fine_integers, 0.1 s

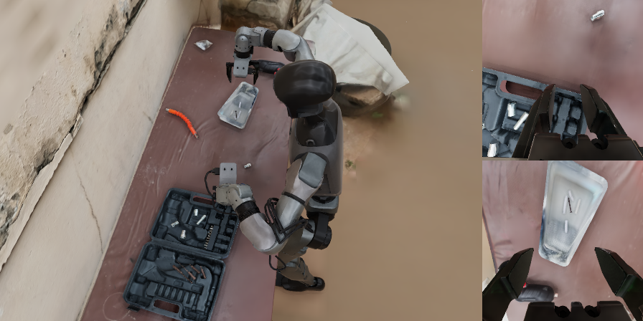R 256 -341 124, -2 17 -99, 100 5 -1, 81. L 214 98 67, 8 -51 -86, -99 -17 1, 32. Camera 73 674 1119, 10 -55 -83, -98 -19 1
25596,-34146,12390,-20737,-21736,-1617,8099,21418,9813,6702,20865,-17557,5744,3206

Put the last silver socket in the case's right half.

25609,-34149,12412,-20749,-21736,-1632,8151,20622,6575,6022,19167,-19237,5089,3278
